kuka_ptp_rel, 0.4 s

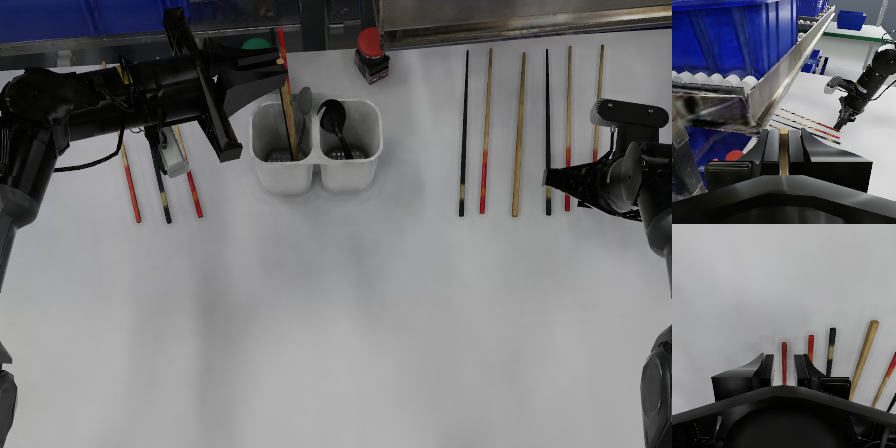R joints -6 126 -88 0 43 3, 471 -348 35, 26 -3 -96, 15 99 1, 20. L joints -11 124 -108 -77 58 -92, 509 36 274, 36 -89 -29, -92 -39 5, 5. Camera 108 -30 1019, 31 0 -95, 1 -100 0

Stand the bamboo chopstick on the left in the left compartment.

R: GRIP(19.2)
L: PTP_REL {A1 0.04, A2 2.00, A3 0.55, A4 -0.62, A5 -0.26, A6 1.52}
L: GRIP(0.0)
